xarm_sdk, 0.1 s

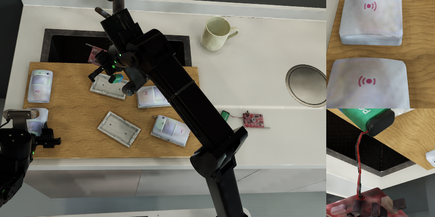R 439 37 186, 44 38 -81, -69 72 -4, 12. L 307 241 32, 82 -1 -58, -1 -100 0, 59. Camera -5 -6 862, 40 -14 -91, -5 -99 12
right.set_servo_cartesian([438.9, 36.6, 185.7, -177.4, 35.7, -134.6])
right.set_gripper_position(113)
left.set_servo_cartesian([307.4, 240.6, 31.8, 179.9, -54.9, -0.5])
left.set_gripper_position(576)

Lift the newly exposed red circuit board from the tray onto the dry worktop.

right.set_gripper_position(0)
left.set_servo_cartesian([307.3, 240.6, 31.8, 179.9, -54.9, -0.5])
left.set_gripper_position(429)
